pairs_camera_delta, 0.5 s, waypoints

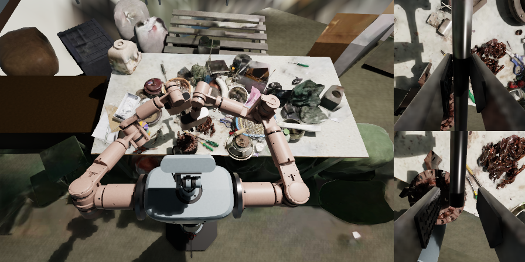R -27 -16 1217, -9 33 94, 89 -39 23, 39. L -81 -107 1277, 12 30 95, 90 -44 2, 17. Camera 1279, 2 -47 -89

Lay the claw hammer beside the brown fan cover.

R: position x=+36 y=-13 z=-55 rotation rx=-0.3 ry=+0.4 rz=+0.1 grip=-1 | L: position x=+0 y=-4 z=-2 rotation rx=+0.4 ry=-0.1 rz=-0.7 grip=-17
